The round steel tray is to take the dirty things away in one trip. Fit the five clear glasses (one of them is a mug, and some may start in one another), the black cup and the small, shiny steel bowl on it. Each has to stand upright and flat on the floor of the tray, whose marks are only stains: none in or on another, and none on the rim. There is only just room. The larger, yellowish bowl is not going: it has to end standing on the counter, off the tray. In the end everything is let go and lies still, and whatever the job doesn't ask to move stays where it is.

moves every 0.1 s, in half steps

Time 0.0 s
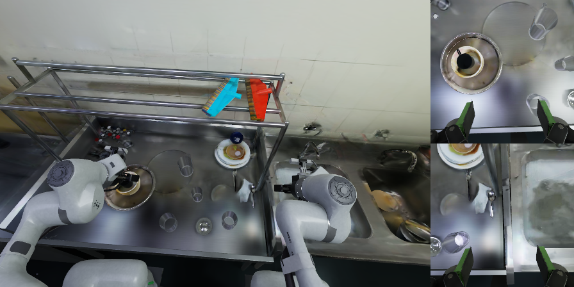C548 R577675343502588548600501494088e555632194 L400673356503586550599502490088e406632205

L487522515494490496460
L474546530490480495460
L467556540487474493460
L458568553485470491460
L452572557483466491471
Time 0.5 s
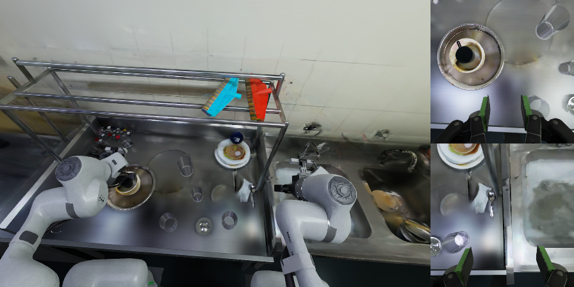C548 R577675343502588548600501494088e555632194 L397682360501589545600498502041e407625212

L456564555483468491478
L454562557483468491490
L456560561483468491500
L460554559483468491500
L458556561483468491500
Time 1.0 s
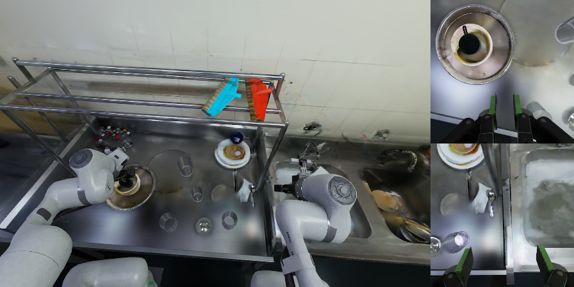C548 R577675343502588548600501494088e555632194 L389695367498594535598494521025e409613229

L458560565483466489500
L460556563485468491500
L460560563485468489500
L460562565483466489500
L462556563485468489500
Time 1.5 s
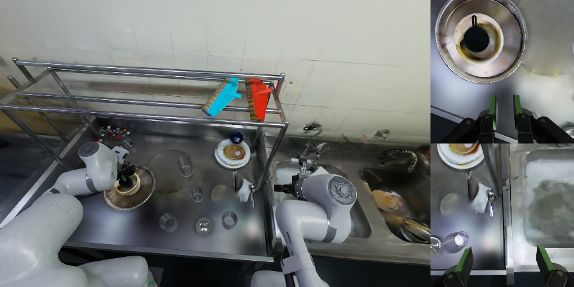C548 R577675343502588548600501494088e555632194 L382707375497597525591492541025e408606250

L460560565485468491500
L459564567485468489500
L462560563487470491500
L460562565485468489500
L461564567485466489500
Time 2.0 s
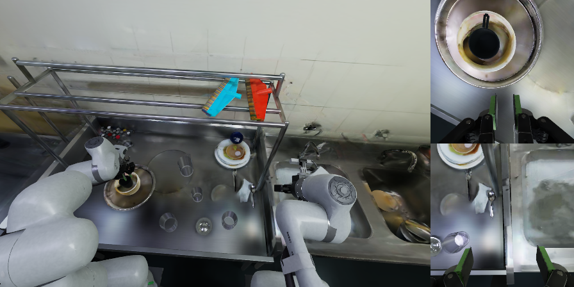C548 R577675343502588548600501494088e555632194 L375719384499599514581493558025e405604271

L462560565485468489500
L460564563485468489500
L462562561483468489500
L464558555483470489500
L473540542487478491500
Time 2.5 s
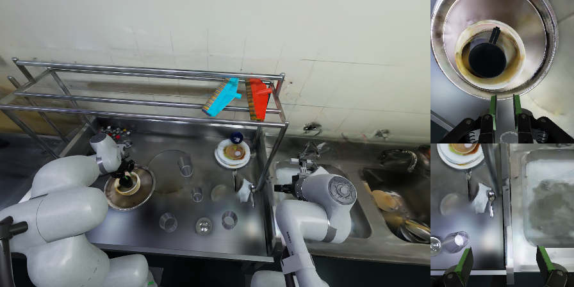C548 R577675343502588548600501494088e555632194 L369731393501600506569495572025e400608290

L475532538489480491500
L480524531491482493500
L482520527491482493500
L484516525493484492500
L486514523493486492500
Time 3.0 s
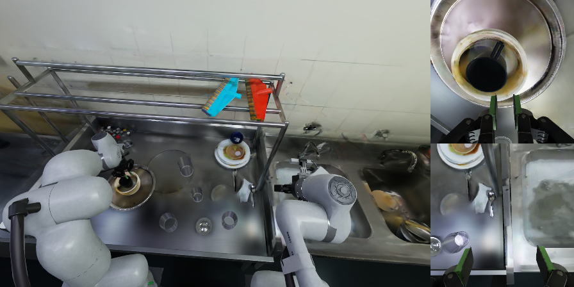C548 R577675343502588548600501494088e555632194 L366736397504600501562497578025e398611299

L487512521496488494500
L489512519496488494500
L491510517496490494500
L491510517496490494500
L491506515496492494500
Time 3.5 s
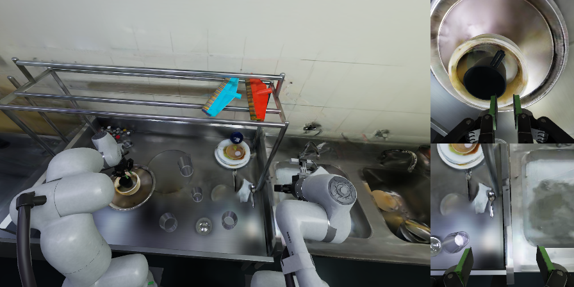C548 R577675343502588548600501494088e555632194 L364740399505600499558498581025e397614304

L493502513496492494500
L495500508498494494500
L496496506498496496500
L498496506
L500494504
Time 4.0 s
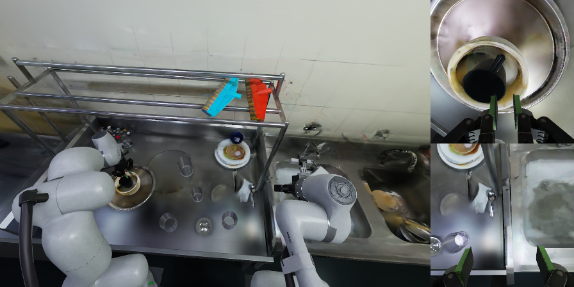C548 R577675343502588548600501494088e555632194 L363741400506600498557498582025e396615305

L500494504
L498496504
L498498504
hold
hold
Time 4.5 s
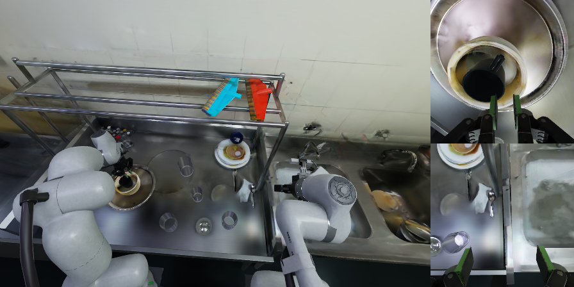C548 R577675343502588548600501494088e555632194 L363740401507600498556498583025e396615306

hold
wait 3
L494506498
L488514499
L488544501
L488572505
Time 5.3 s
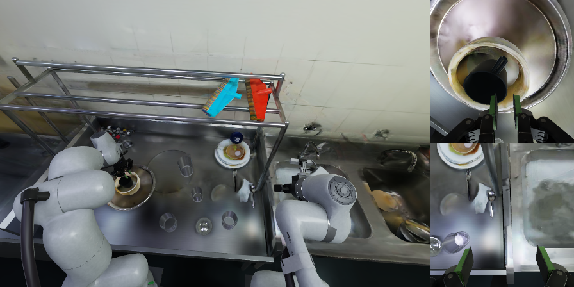C548 R577675343502588548600501494088e555632194 L362742400508600497555499584025e395616307

L491564509
L493558511
L495542510
L497526510506504500500
L497514510506504500500
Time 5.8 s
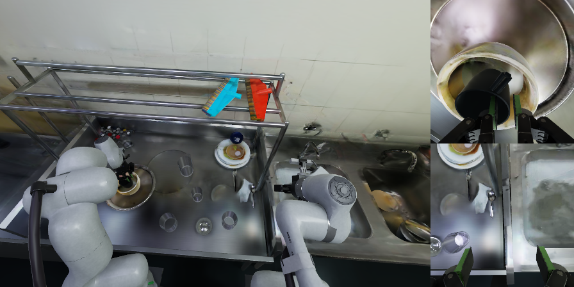C548 R577675343502588548600501494088e555632194 L362752400508600496554499584025e394619312

L497506508506504500500
L497502508506504502500
L497502508506504502500
L499502508504506502500
L498502506504506502475
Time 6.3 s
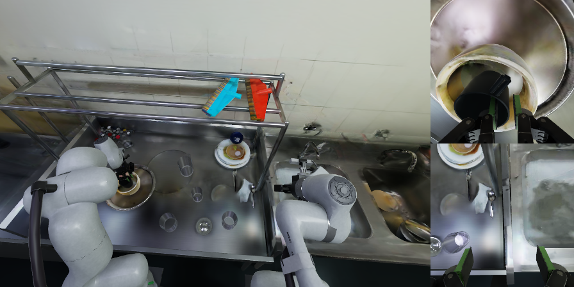C548 R577675343502588548600501494088e555632194 L361752401508600497554498584024e394620312

L500502504504504502475
L500504502502502500476
L502504500502502500493
L504504498500502500495
L504504498500500500495
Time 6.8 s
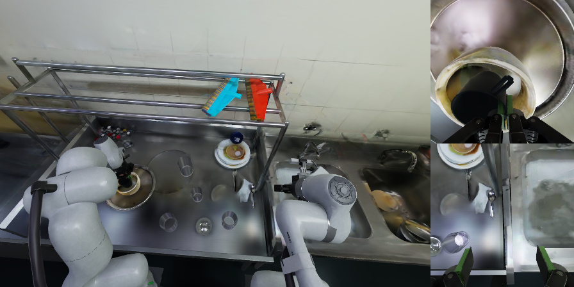C548 R577675343502588548600501494088e555632194 L361752402507600498556498583005e394619312

L504504498500500500495
L504504496
L504504496
L504504496
L502504496
L501458492
L499410486
L467380488500492498495
L435356490498482498495
L407380492498476498495
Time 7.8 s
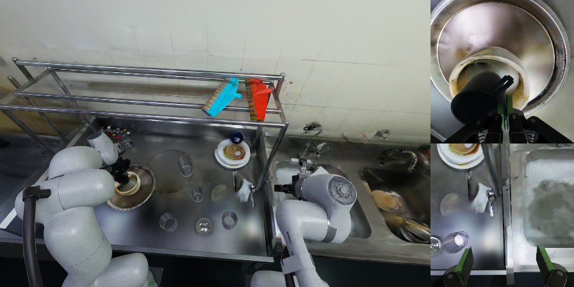C548 R577675343502588548600501494088e555632194 L357740402508600500553496585005e393617308

L395414495496474498495
L398450499496474498495
L426474503496478496495
L433500511494478496495
L431522517494478496495
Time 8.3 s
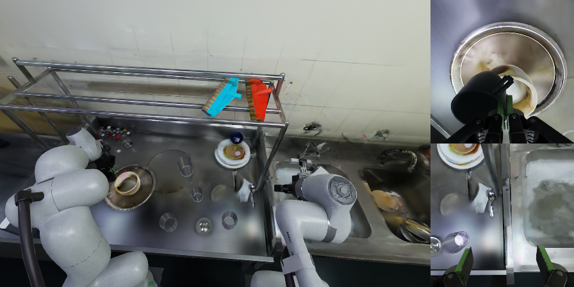C548 R577675343502588548600501494088e555632194 L341733402509600502543494590005e390617307

L427532519494476496495
L435528519494480496495
L451530517494482498495
L471528516496486498495
L483526515496488500495
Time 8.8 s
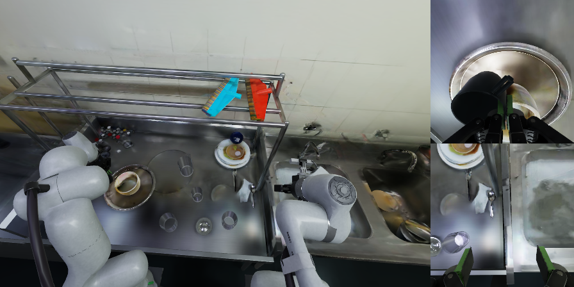C548 R577675343502588548600501494088e555632194 L332742403511599501534495594005e385623314

L487520513496490500495
L487516513498490502495
L487510513498490502495
L487506513498490502495
L489504511498492500495
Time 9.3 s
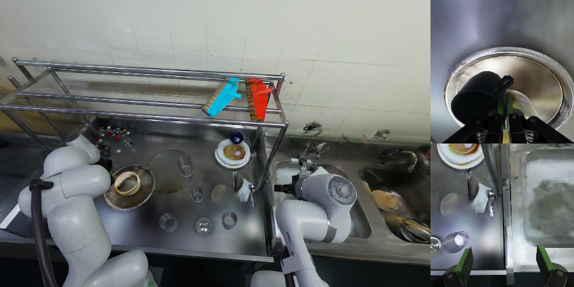C548 R577675343502588548600501494088e555632194 L331748404511599501532496595005e383626317

L487504511498492500495
L487504511498492502495
L487498511500492502495
L489494511500494502495
L491488509498494502495
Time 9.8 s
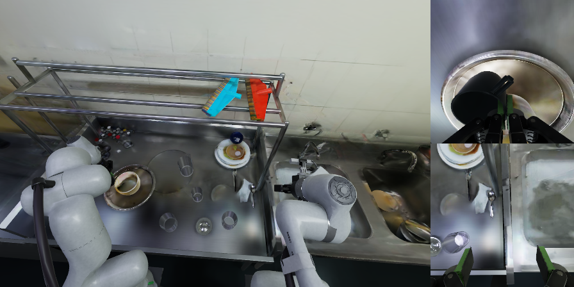C548 R577675343502588548600501494088e555632194 L331751405511599501531495595005e383627318

L491486509
L491484509
L490486507
L492488505
L496492500
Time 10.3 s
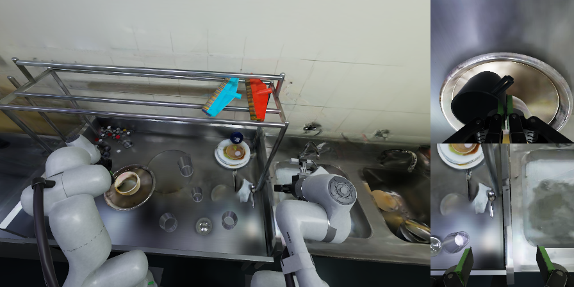C548 R577675343502588548600501494088e555632194 L330749406511599502529495596005e383628318

L498496496
L500498496
hold
hold
hold
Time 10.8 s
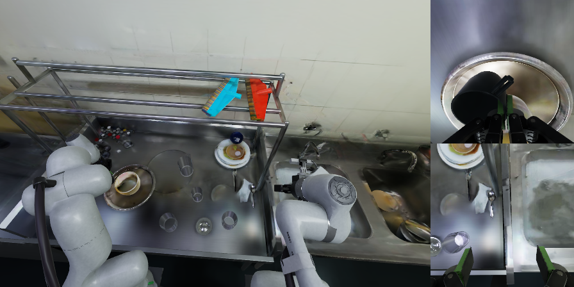C548 R577675343502588548600501494088e555632194 L330749406511599501528496596005e383628318

hold
hold
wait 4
L502506498
L506510500
L508516499
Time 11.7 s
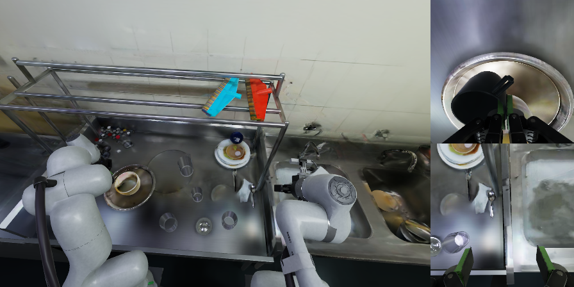C548 R577675343502588548600501494088e555632194 L329749406511599500529497596005e383628319

L510520499
L512522501
L512522501
L512522503
L512522505
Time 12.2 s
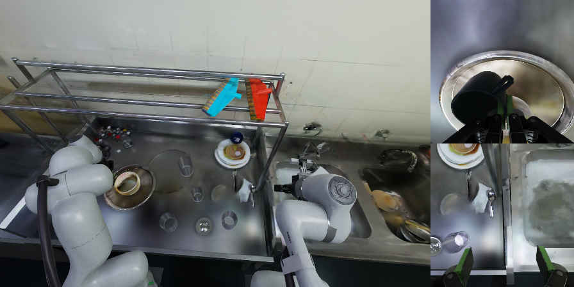C548 R577675343502588548600501494088e555632194 L331752405511599499529498596005e383629320

L512522505
L510518503
L508518503
L506520504
L506522506506498500495
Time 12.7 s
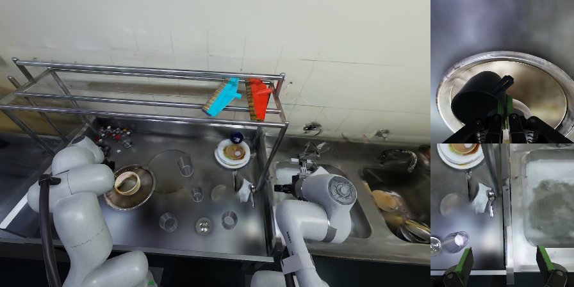C548 R577675343502588548600501494088e555632194 L332755406511599498529499596005e383630321

L506526506506498500495
L506526506506498500495
L507526508506498500495
L507526508506498500495
L507524510506498500495
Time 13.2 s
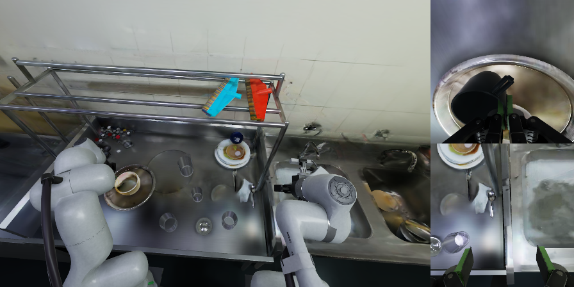C548 R577675343502588548600501494088e555632194 L332759405510599498529499596005e383632322

L507518510508498499495
L507516510508498497495
L507514510508498497495
L507514510508498497495
L507514510508498497495
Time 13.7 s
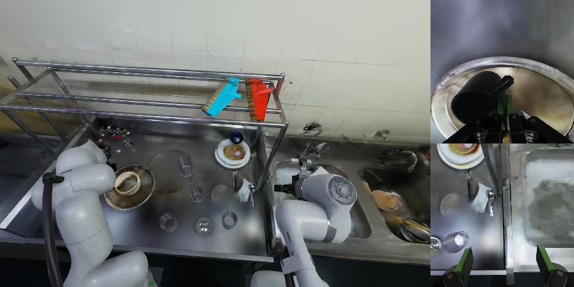C548 R577675343502588548600501494088e555632194 L332761405510599497529500596005e383633323

L507510510508498497495
L507508510508498497495
L507506510508498497495
L507504510508498497495
L507504510508498497495
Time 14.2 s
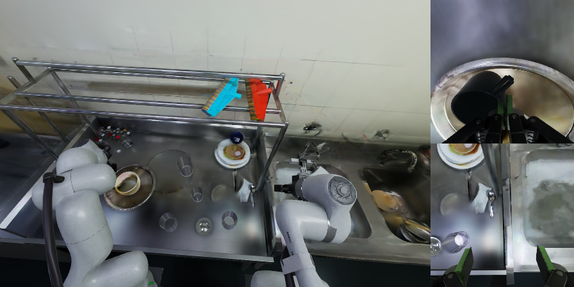C548 R577675343502588548600501494088e555632194 L332762406509600498530499596005e382633324

L507504508506498498495
L506504504506498496495
L506506500
L506506498
L500500500500500500495
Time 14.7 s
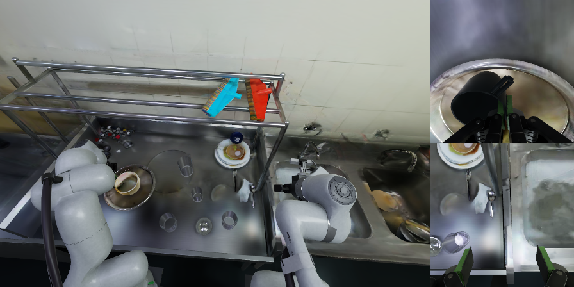C548 R577675343502588548600501494088e555632194 L332761407510599501527496596005e382633323

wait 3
L504500500
L508500499
L508500499
L508500499
L508500499500500500514
L506500500500500500513
L506500498500500500513
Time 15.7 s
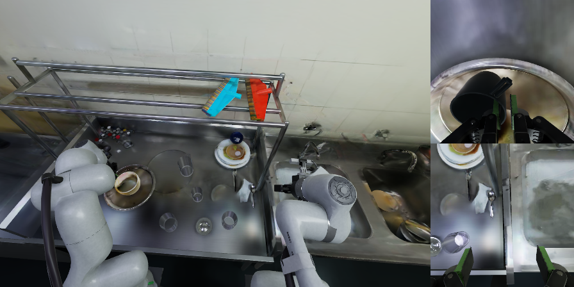C548 R577675343502588548600501494088e555632194 L332762407511599501528496596017e382633323

L504498498
L500496498
L498494500
L498494500
L498494500
L498494500
L498494498
L498494498
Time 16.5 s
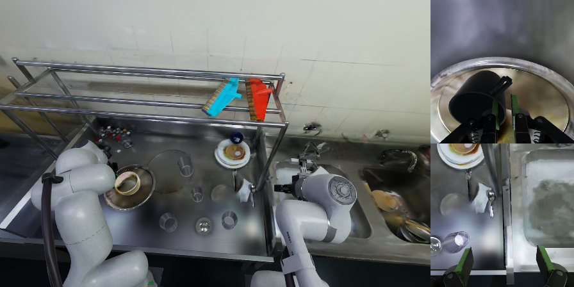C548 R577675343502588548600501494088e555632194 L333762407511599501527496596018e382633323

L500446496
L502398494
L521384490500514502524
L537390487498528506524
L563424480499542512523
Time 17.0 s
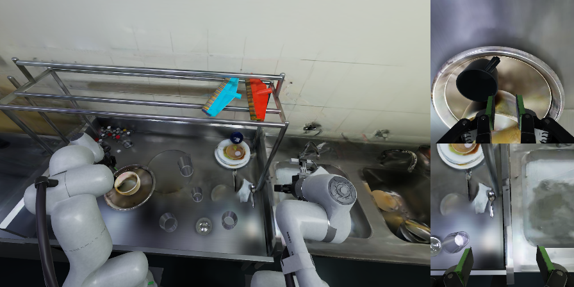C548 R577675343502588548600501494088e555632194 L334748409510599504531493595033e385627318

L580456470497550514510
L592482468497552516500
L592492470499554518500
L562498474499540514500
L560500476499540514500
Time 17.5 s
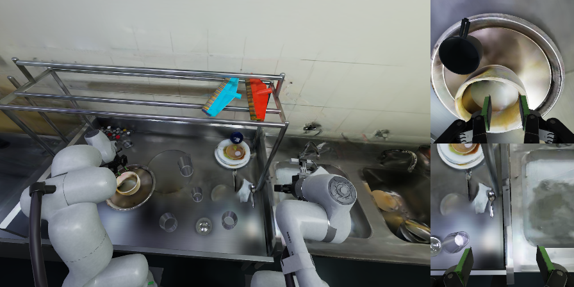C548 R577675343502588548600501494088e555632194 L352742407504600502557496582042e394619311

L560502476501544516500
L567506479501548518500
L569510481501546516500
L561508484501540514500
L535504486501530510500
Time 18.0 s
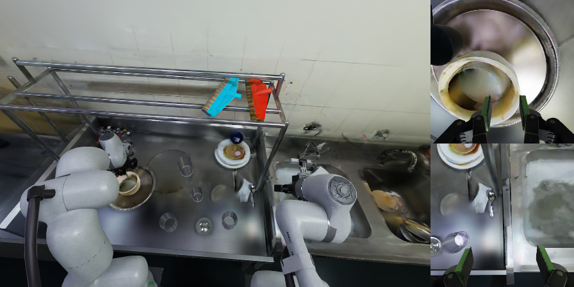C548 R577675343502588548600501494088e555632194 L365744405498600504575499567042e398616308

L521504488501526510500
L513504491501524510500
L514506493501522510500
L516506495501520510500
L516506495501518510500
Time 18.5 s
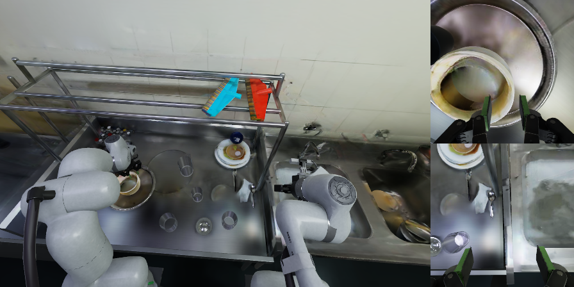C548 R577675343502588548600501494088e555632194 L369746404496600505580500560042e399615307

L514504495501518510500
L514502495501518508500
L514502495501518508500
L508500495501516508500
L502496496500512506500
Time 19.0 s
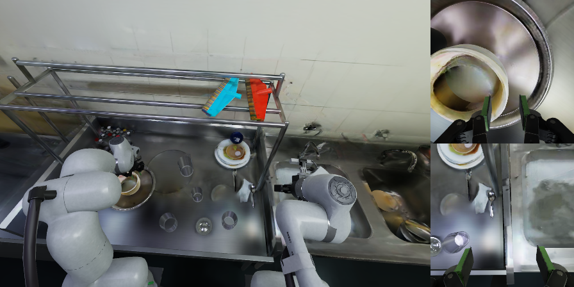C548 R577675343502588548600501494088e555632194 L373747404494600505584502554042e400615307

L498494498500510506500
L496494498500508506500
L494494498500508506500
L494496498500508506500
L496496498500506504500
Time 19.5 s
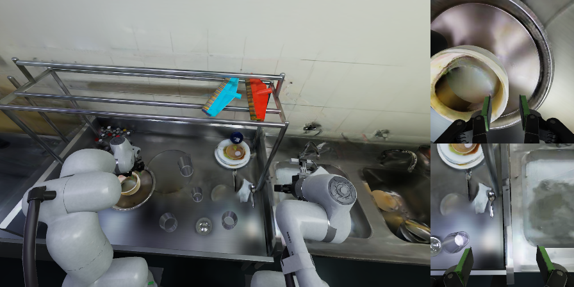C548 R577675343502588548600501494088e555632194 L373747403493600506585503552042e400615306

L498496498
L496498498
L496500498
L496500500
hold
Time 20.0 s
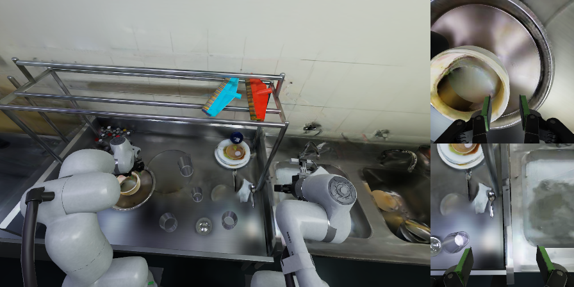C548 R577675343502588548600501494088e555632194 L372747403492600506586504551042e400614306

hold
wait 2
L498530504
L497560508
L497570508
L495574510
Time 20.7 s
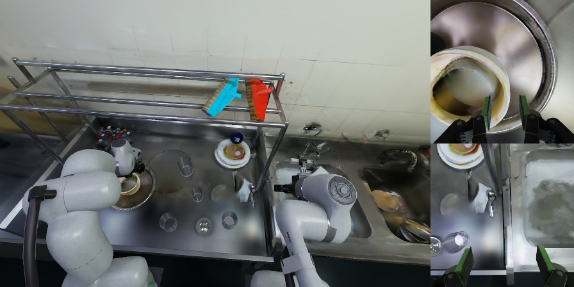C548 R577675343502588548600501494088e555632194 L372750403492599507586503551042e400615307

L495566512
L495548512
L497532514
L497520514
L497514514
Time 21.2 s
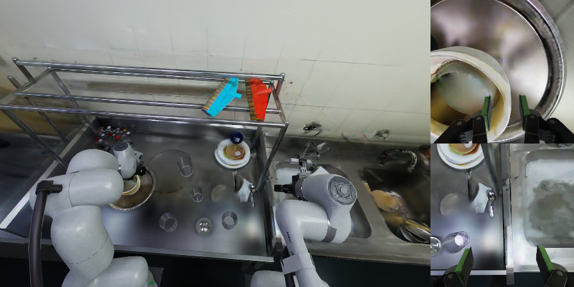C548 R577675343502588548600501494088e555632194 L372757403492599506586504550042e399618311

L495512514
L495512514
L495512514498498500460
L497512514498498500460
L499512512498498500460
L500508506498498500476
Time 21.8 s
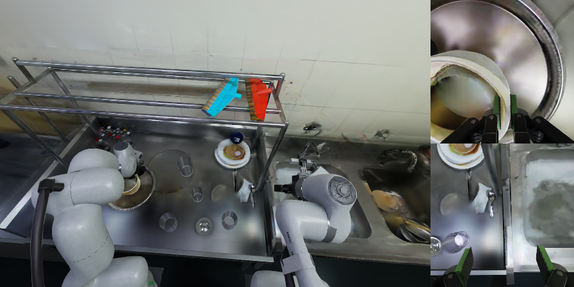C548 R577675343502588548600501494088e555632194 L371758404492599506586504551015e399619312

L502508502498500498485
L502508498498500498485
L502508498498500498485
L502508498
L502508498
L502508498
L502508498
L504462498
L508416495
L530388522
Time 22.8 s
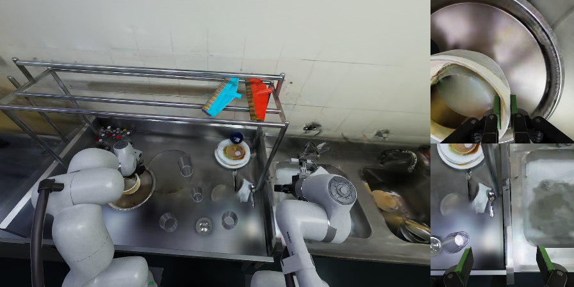C548 R577675343502588548600501494088e555632194 L371755405492600505586504551015e399619312

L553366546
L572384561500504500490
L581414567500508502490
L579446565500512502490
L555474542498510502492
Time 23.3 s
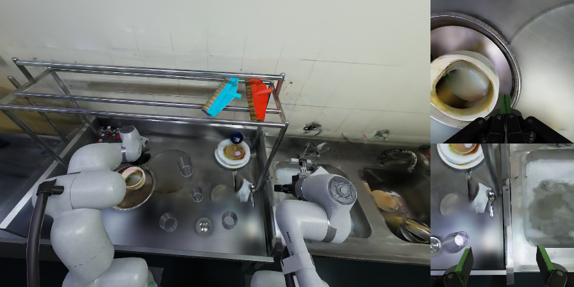C548 R577675343502588548600501494088e555632194 L384739418493599507588503547000e403617310

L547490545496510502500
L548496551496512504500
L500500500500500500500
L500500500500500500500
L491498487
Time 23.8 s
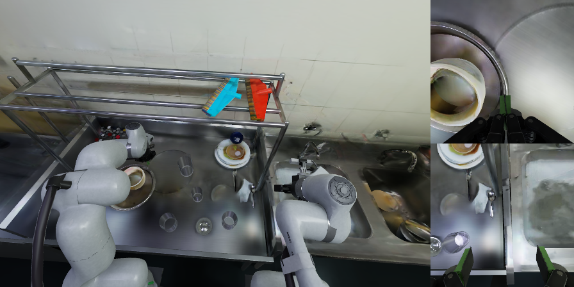C548 R577675343502588548600501494088e555632194 L388739423493600507589503545000e404619314

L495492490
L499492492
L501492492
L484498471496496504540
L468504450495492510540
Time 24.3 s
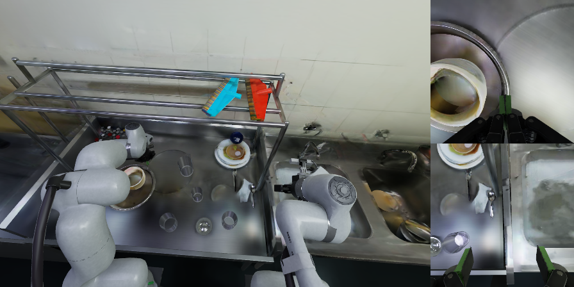C548 R577675343502588548600501494088e555632194 L387740422493600507589503546008e403619314

L453522433491488517538
L448534421489486519525
L468524438493490515512
L483530459497494510500
L490538479500498506500
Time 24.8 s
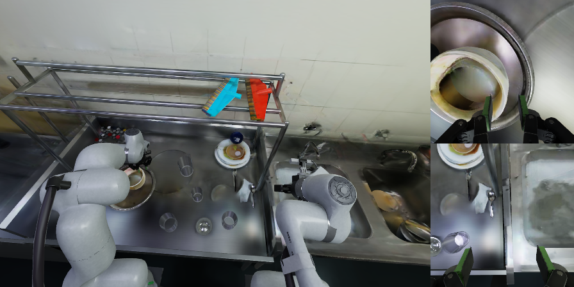C548 R577675343502588548600501494088e555632194 L379746414486599500585512551040e403619313

L491554487
L489566491
L489554493
L492542495
L492530497
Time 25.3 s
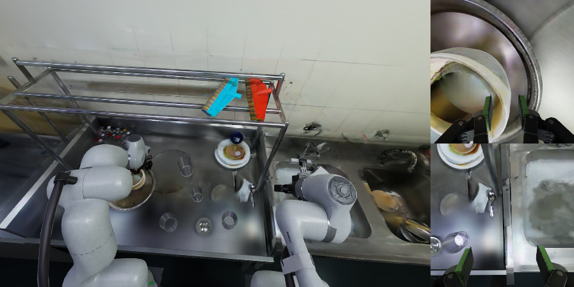C548 R577675343502588548600501494088e555632194 L378757412485599500585512552040e403623318

L494516498
L494508498
L496500498
L496496498
L496494498
L496494498
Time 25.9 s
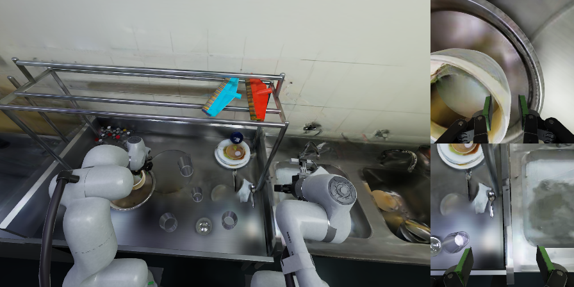C548 R577675343502588548600501494088e555632194 L378759412485599500585512552040e403624319

L496494498500502504460
L496496498500502504460
L500496498500502502462
L502496498500500502479
L502496498500500502483
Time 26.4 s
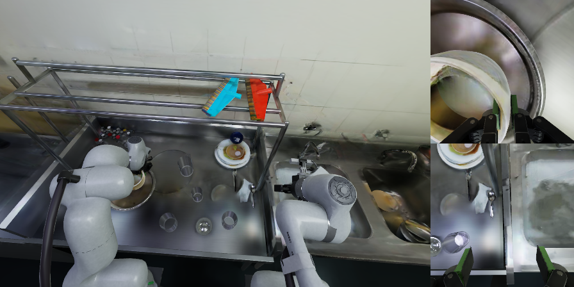C548 R577675343502588548600501494088e555632194 L377759412484599500585514551017e403624319

L500496498500500500483
L500496498500500500483
L498496498
L498496498
L500496498
L500496500
L500488498
L500480498
L500460496
L501442492
